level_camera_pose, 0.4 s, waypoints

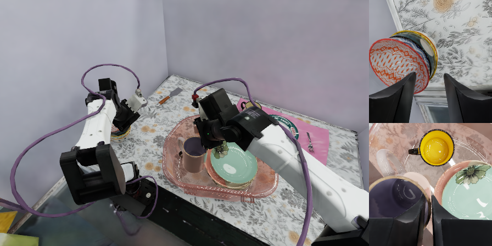R 70 498 329, -28 80 53, 90 3 44, 7. L -263 583 476, 7 87 49, 70 30 -65, 41. Camera 726, 0 77 64, 100 -1 0
R518624332472580553590503544007 L434646369507587549570530435041

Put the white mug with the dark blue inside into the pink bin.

R516641332468576557590506543000 L433649368510584553572531437042
